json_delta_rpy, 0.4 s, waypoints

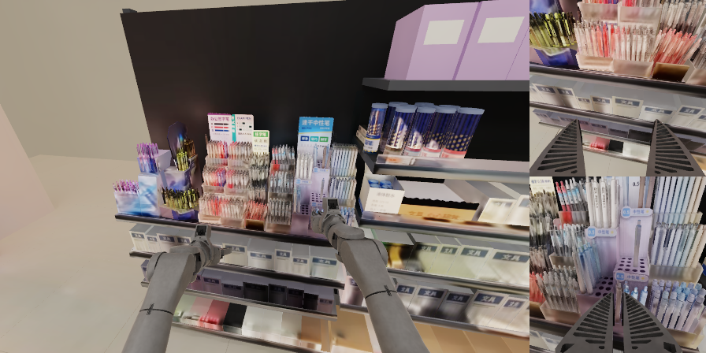R 617 -195 154, 92 0 -39, 0 -100 0, 14. L 533 221 44, 77 -1 -64, -1 -100 0, 119. Base. Camera -108 23 678, 90 -1 -44, -1 -100 -1

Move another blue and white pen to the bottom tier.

{"right": {"position": {"x": 52.2, "y": -0.9, "z": -6.2}, "rotation": {"roll": -0.5, "pitch": 0.4, "yaw": 0.1}}, "left": {"position": {"x": 0.1, "y": 0.0, "z": -0.1}}}
